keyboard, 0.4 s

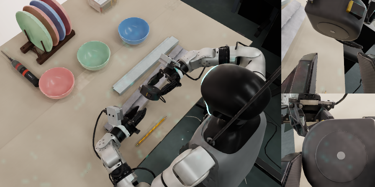R 47 894 542, -78 16 -61, -52 38 76, 58. L -1 912 474, 63 3 78, 67 -53 -52, 31. Camera 1026, 0 86 51, 100 0 0

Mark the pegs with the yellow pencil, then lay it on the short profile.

R> d27 f41 w7 i26 q14 l8 x40 L> d23 f35 s14 k9 e10 j29 x1
